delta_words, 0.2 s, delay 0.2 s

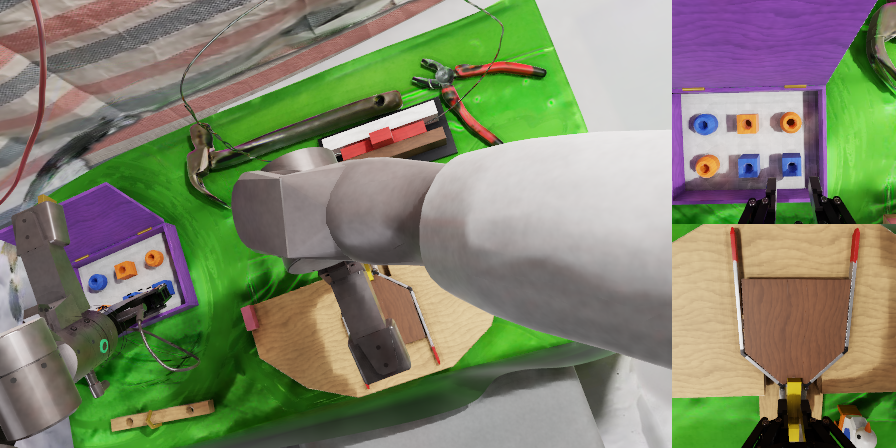R -121 670 62, -2 100 -4, -94 -3 -33, 11. L -396 656 15, -11 95 29, 94 0 35, 29. Camera 713, -22 96 15, 98 22 0

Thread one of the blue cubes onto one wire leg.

R tipaway 0 close 11 L left 4 down 33 away 8 tipright 1 open 1
